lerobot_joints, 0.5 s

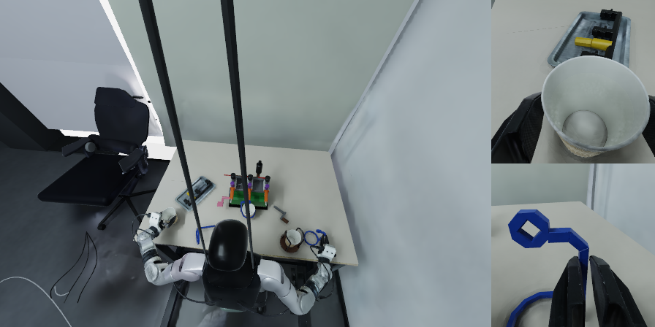R joints 15 -37 -29 27 52 -23 35, 216 -430 87, 98 -21 -1, -21 -98 1, 7. L joints 4 55 30 31 -38 1 -56, 256 380 71, 90 -25 -36, -26 -97 2, 69. Camera -124 -46 1026, 63 4 -77, 9 -100 2
{"right_j1.pos": 14.5, "right_j2.pos": -37.2, "right_j3.pos": -28.5, "right_j4.pos": 26.5, "right_j5.pos": 52.1, "right_j6.pos": -23.5, "right_j7.pos": 34.6, "right_grip.pos": 8, "left_j1.pos": 4.4, "left_j2.pos": 54.9, "left_j3.pos": 29.8, "left_j4.pos": 31.3, "left_j5.pos": -37.9, "left_j6.pos": 1.2, "left_j7.pos": -56.2, "left_grip.pos": 84}

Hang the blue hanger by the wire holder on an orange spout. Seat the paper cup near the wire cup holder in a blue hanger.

{"right_j1.pos": 21.6, "right_j2.pos": -41.1, "right_j3.pos": -31.4, "right_j4.pos": 14.7, "right_j5.pos": 56.3, "right_j6.pos": -16.8, "right_j7.pos": 28.8, "right_grip.pos": 0, "left_j1.pos": 9.0, "left_j2.pos": 58.4, "left_j3.pos": 34.1, "left_j4.pos": 23.3, "left_j5.pos": -42.2, "left_j6.pos": 8.5, "left_j7.pos": -54.4, "left_grip.pos": 83}
